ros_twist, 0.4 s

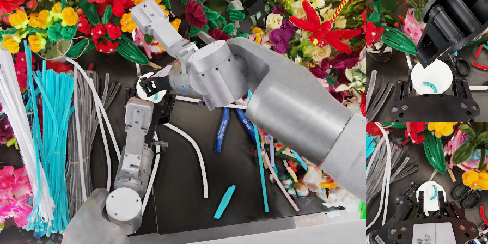R 400 52 94, 30 39 -87, 49 -84 -21, 22. L 393 57 40, 91 -28 -31, -30 -95 0, 54. Camera 123 35 1035, 19 -3 -98, -14 -99 0

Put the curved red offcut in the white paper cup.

right_twist: {linear: {x: 0.047, y: -0.063, z: -0.028}, angular: {x: 0.18, y: -0.35, z: -0.24}}
right_gripper: {position: 0.022}
left_twist: {linear: {x: 0.000, y: 0.000, z: 0.000}, angular: {x: 0.00, y: 0.00, z: 0.00}}
left_gripper: {position: 0.053}
